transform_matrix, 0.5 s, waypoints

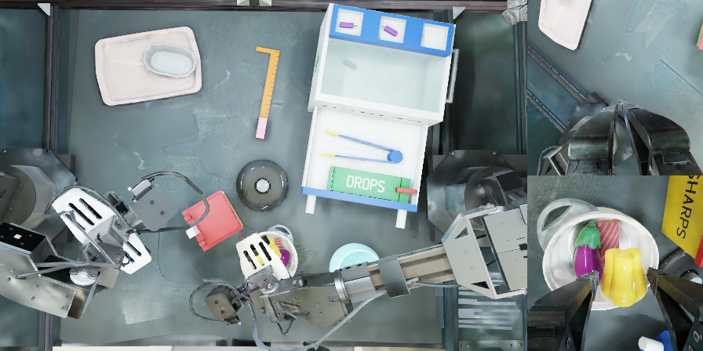R -112 -26 73, 15 6 -99, 86 49 16, 46. L -2 220 221, 48 10 -87, -70 -56 -45, 0. Camera 1 -1 861, 6 -3 -100, 0 -100 3
right matrix: -0.493 0.857 0.152 -0.112 0.870 0.489 0.064 -0.026 -0.019 0.163 -0.986 0.073; gripper: 0.046
left matrix: 0.534 -0.697 0.479 -0.002 -0.823 -0.558 0.105 0.220 0.194 -0.450 -0.872 0.221; gripper: 0.000

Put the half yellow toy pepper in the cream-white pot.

right matrix: -0.494 0.856 0.151 -0.112 0.869 0.489 0.075 -0.023 -0.010 0.168 -0.986 0.056; gripper: 0.028
left matrix: 0.534 -0.697 0.478 -0.002 -0.823 -0.559 0.105 0.221 0.194 -0.450 -0.872 0.221
